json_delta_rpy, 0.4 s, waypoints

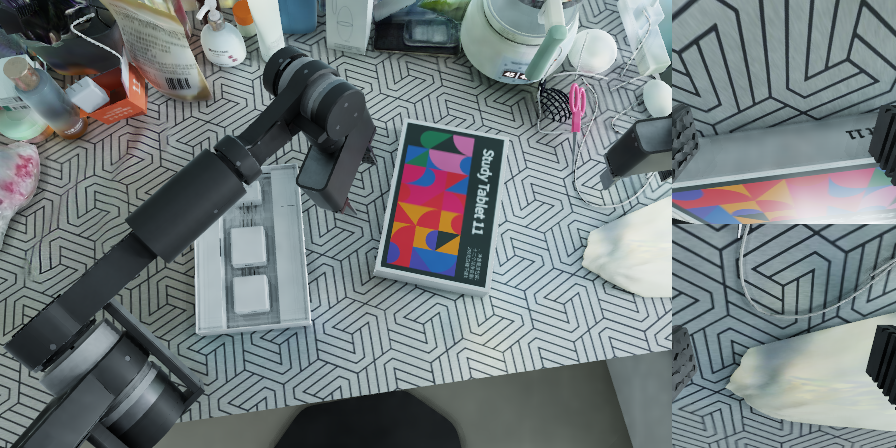R 482 -433 104, 0 -1 -100, -2 -100 1, 80. L 557 -43 58, -11 -29 -95, 85 -52 6, 80. Camera 248 46 840, 31 -5 -95, -17 -99 0

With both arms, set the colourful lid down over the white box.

{"right": {"position": {"x": 0.1, "y": 0.0, "z": 0.0}}, "left": {"position": {"x": -3.4, "y": -20.7, "z": -1.0}, "rotation": {"roll": -0.2, "pitch": 4.4, "yaw": 9.2}}}
